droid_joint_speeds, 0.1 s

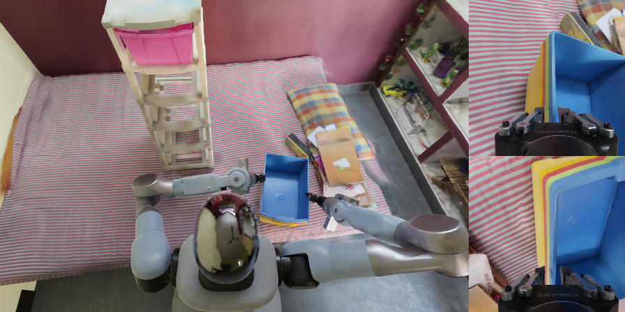R joints -60 -34 -17 127 -51 -5 2, 360 -387 179, 59 16 -79, 15 94 30, 22. L joints -4 -72 50 -107 -130 4 -68, 445 -174 181, 41 -46 -79, -14 -89 44, 21. Camera -111 -1 1313, 52 -3 -86, -1 -100 2

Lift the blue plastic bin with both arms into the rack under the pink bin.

[-0.01, 0.01, 0.06, -0.01, 0.05, 0.07, -0.05, 1.00, 0.00, -0.01, 0.00, 0.03, -0.01, 0.01, 0.01, 1.00]
